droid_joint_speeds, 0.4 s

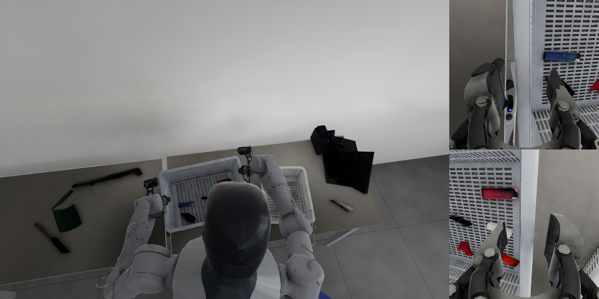R joints -31 -79 50 -60 -41 10 75, 567 -65 129, 25 35 -90, 32 -91 -26, 44. L joints 93 -60 -96 -121 54 30 -80, 368 336 131, 43 -2 -90, 31 -94 17, 45. Camera -101 22 1428, 53 2 -85, 7 -100 2

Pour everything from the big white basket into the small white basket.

[0.09, -0.18, -0.20, 0.38, -0.07, 0.04, -0.21, 0.71, -0.15, 0.09, 0.22, 0.33, -0.17, 0.00, 0.21, 0.71]
